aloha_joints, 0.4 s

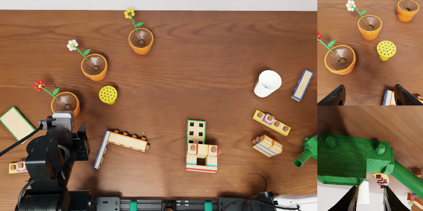R joints -76 119 84 -76 -34 52, 158 -528 83, 49 42 -77, -68 73 -3, 26. L joints 1 25 37 -47 2 0, 207 254 226, 82 2 -57, 3 -100 1, 47. Camera 24 31 901, 34 0 -94, 0 -100 0
[0.024, 0.433, 0.642, -0.826, 0.027, -0.008, 0.52, -1.328, 2.081, 1.466, -1.331, -0.599, 0.914, 0.28]

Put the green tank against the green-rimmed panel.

[0.024, 0.433, 0.642, -0.826, 0.027, -0.008, 0.53, -1.350, 2.033, 1.395, -1.273, -0.725, 1.112, 0.28]
